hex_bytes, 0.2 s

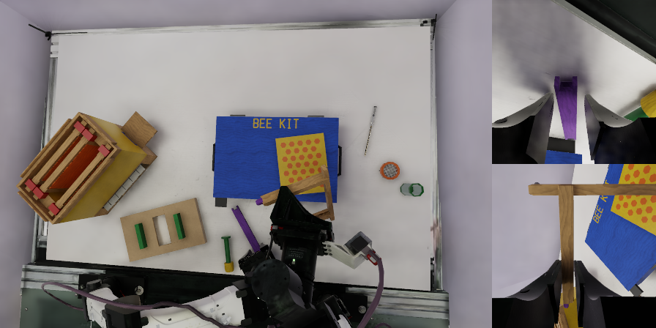R 0 595 -29, 17 49 86, 16 84 -51, 13. L -84 882 -195, 0 100 3, -87 1 -49, 35. Camera 896, -13 99 5, 99 13 0

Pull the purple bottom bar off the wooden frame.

800800800800800800FFF8057FE7F8800800800A2F
